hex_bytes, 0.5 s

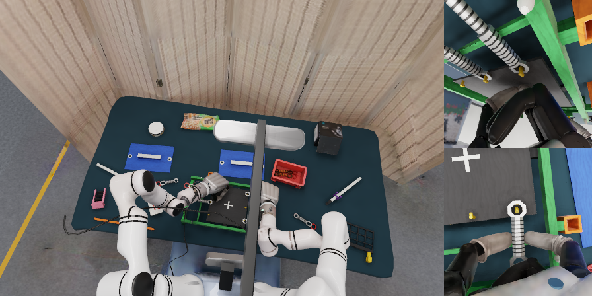R 163 1129 362, -33 94 10, 28 -1 96, 12, tips 14 97 113, 4 114 148, -8 77 94, -25 82 78, -43 75 77. L 18 1146 359, 37 79 -48, 66 14 74, 1, tips 13 98 104, 43 105 136, 34 76 79, 51 74 70, 61 80 51. Camera 1205, 2 89 46, 100 -2 0

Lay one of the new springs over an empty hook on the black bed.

7DC8028458148127EBFFF800800800800800800800800800800800800800800800800800800800800800FFF800800800800800800800800800800800800800800800
